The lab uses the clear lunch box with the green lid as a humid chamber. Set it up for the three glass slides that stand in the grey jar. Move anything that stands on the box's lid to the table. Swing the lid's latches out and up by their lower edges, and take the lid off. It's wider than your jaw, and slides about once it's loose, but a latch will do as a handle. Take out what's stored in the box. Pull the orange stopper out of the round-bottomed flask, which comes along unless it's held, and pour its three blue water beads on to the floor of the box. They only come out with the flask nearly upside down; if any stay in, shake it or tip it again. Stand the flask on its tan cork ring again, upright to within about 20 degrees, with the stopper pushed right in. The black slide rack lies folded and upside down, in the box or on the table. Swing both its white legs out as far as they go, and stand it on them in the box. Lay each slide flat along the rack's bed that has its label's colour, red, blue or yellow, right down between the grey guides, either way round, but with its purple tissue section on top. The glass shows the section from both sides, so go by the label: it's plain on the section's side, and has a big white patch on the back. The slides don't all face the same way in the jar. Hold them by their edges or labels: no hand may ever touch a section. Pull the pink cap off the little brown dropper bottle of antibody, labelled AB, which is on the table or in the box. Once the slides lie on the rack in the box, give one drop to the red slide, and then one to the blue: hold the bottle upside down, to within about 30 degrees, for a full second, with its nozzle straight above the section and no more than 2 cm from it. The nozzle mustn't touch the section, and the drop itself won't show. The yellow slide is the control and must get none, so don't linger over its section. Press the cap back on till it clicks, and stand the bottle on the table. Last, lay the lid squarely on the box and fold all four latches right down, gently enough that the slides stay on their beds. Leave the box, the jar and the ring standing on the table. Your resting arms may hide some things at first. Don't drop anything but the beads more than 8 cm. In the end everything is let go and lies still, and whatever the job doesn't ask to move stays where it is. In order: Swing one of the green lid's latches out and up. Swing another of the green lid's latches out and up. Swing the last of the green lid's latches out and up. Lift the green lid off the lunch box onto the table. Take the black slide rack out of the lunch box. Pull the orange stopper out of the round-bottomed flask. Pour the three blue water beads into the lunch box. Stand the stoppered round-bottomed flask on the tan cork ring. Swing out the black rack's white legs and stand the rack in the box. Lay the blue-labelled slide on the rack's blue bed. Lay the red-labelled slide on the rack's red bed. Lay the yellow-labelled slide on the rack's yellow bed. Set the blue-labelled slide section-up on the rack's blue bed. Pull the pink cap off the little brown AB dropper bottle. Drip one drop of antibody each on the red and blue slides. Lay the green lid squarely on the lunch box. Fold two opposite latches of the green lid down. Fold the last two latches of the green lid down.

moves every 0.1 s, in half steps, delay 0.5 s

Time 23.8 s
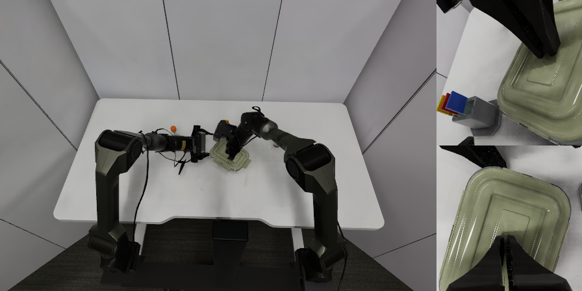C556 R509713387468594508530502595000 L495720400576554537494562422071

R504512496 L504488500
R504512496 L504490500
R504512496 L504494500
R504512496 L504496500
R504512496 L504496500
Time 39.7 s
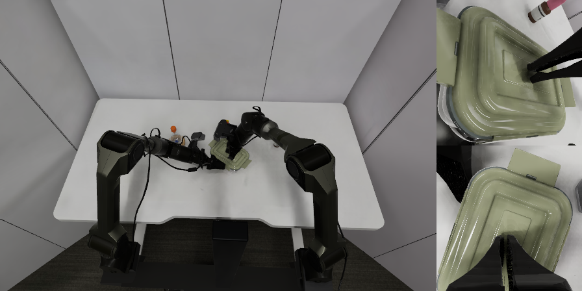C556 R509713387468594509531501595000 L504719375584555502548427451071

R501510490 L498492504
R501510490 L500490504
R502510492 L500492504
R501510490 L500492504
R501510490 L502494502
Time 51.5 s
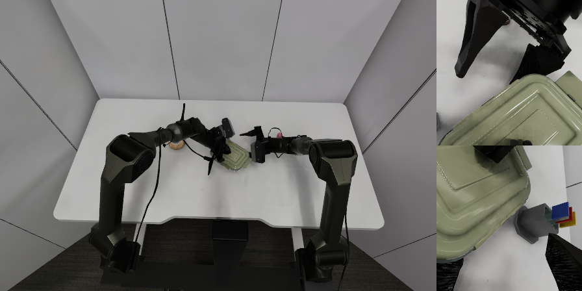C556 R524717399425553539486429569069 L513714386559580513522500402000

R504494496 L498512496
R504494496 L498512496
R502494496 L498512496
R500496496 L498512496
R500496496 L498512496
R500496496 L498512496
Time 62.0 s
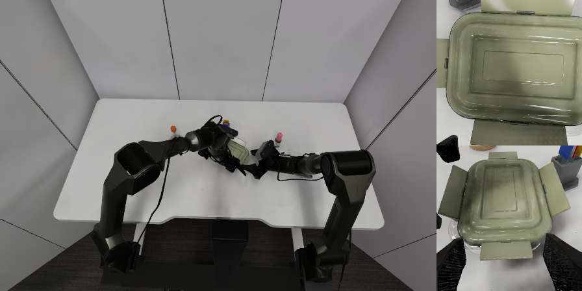C556 R527713378427553543552503585065 L503715373508598516587501450099

R500500500500500500491 L502500500500500498492
R500500500500500500491 L502500500500500500492
R500500500500500500491 L502500500500502500492
L500500500
hold
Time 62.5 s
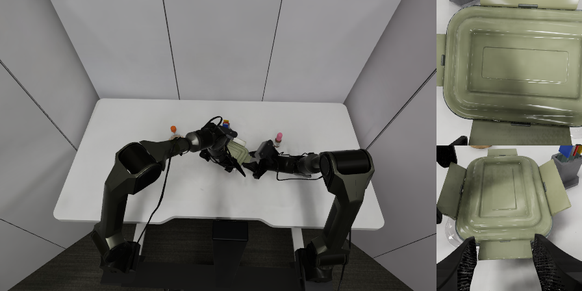C556 R527714379427553543552503585046 L503717373508598516587501451083

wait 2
R492478496 L492478496
R484456493 L484456493
R455458484 L457458484
R431466476 L433468475
R443480479 L445482477
R443488479 L445490479
R435490475 L437492479
R447492481 L447494481
R443490479502500504490 L445494479
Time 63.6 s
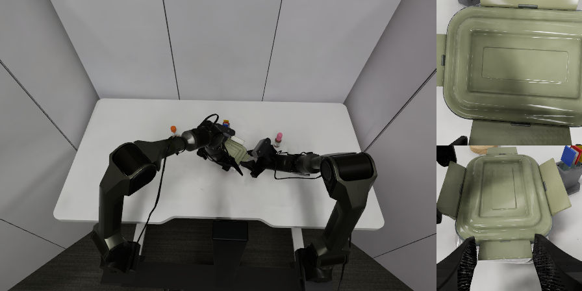C556 R523710378428554543553503585046 L499713372507598516587502450083

R435490477 L437492479
R447490481 L447494481
R441492481 L443494479
R431492480 L435496479
R443492485 L445496483
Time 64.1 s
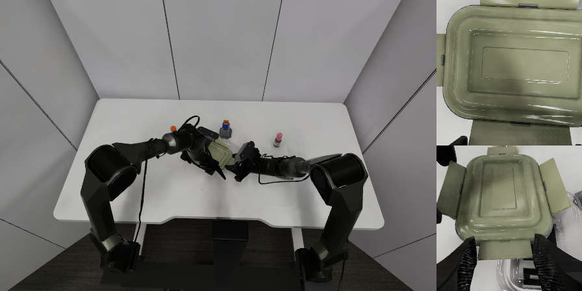C556 R510709373427554542552503585046 L486712368507599515587501451083

R439492483 L441494481
R431492480 L433494479
R443492485 L445494483500500500490
R439494483 L443496481
R431492480 L435496479
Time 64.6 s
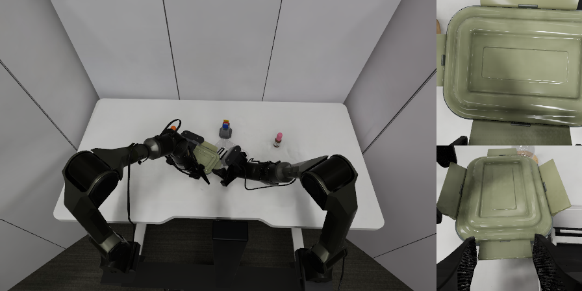C556 R497708369427554542552504585046 L473712363508599515587501450083

R443494483 L445496481
R441494481 L443496481
R433492479 L435494479
R445492485 L447494483
R445504483 L449506483
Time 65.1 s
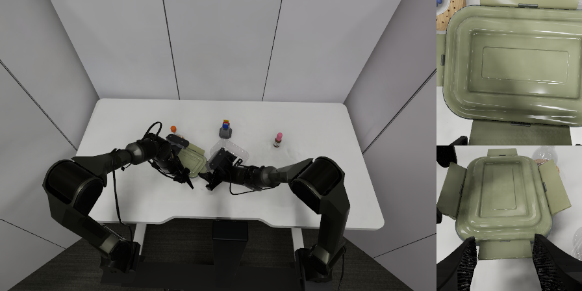C556 R485708365427554542552503585046 L461712359508599515587501451083

R441514483 L445516483
R455534488 L457534486
R476548493 L478548491
R492536498 L494536500
R498536502 L500536504
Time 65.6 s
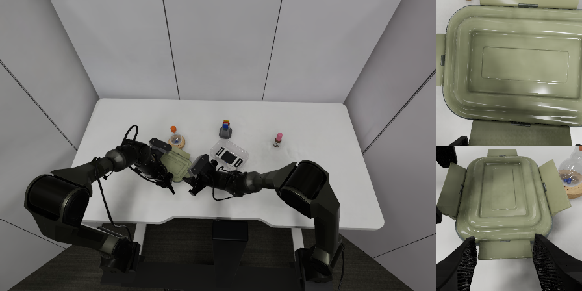C556 R472708361427554543552503585046 L448712355508599514587500451083

R500536502 L504534502
R500536502 L504536502
R500526500 L504526502
R500522500 L504522502
R500518502 L504518502
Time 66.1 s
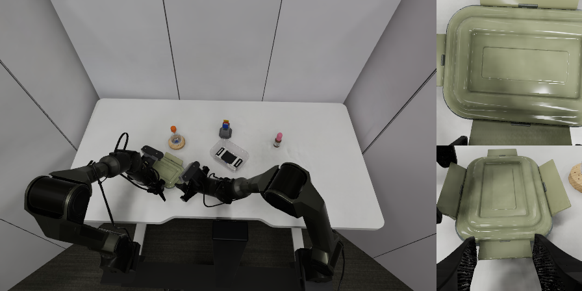C556 R465716358427554542552504585046 L441719353508599515587500451083

R500518502 L504518502
R500518502 L504516500
R500512502 L504512500
R500512502 L504512502
R500514502 L502514502
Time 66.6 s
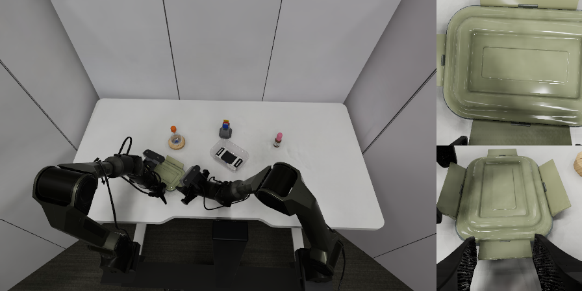C556 R465722358427554542552504585046 L441725353508599515587500450083

R500510502 L502510502
R500506502 L504504502
R500504500 L504502500
R500504498 L502502498
R500504498 L502502498
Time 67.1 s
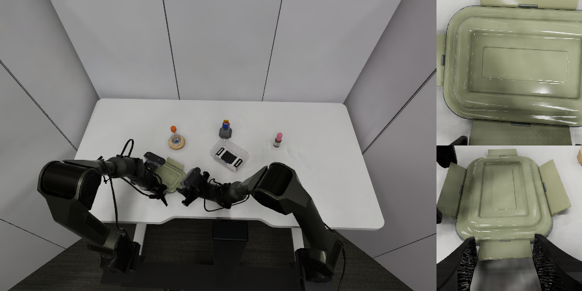C556 R465725358427554542552504585046 L441729353508599515587500451083

R502504500 L502502498
R502504500 L502502498
R502504500
L502502498
hold
L502502498
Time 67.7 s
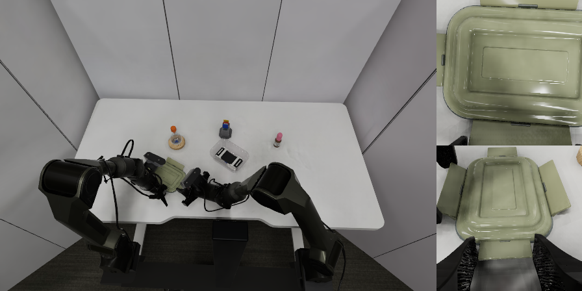C556 R465726359427553543552503585046 L441729353508598515587500450083

L502502498
L502502498
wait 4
R500502498500500500514 L502502498498500502515
R500502498500500500514 L502502498498500502515
R500500498500500500510 L500500498498500500510
R500490502 L498496502
R500490502 L496496502
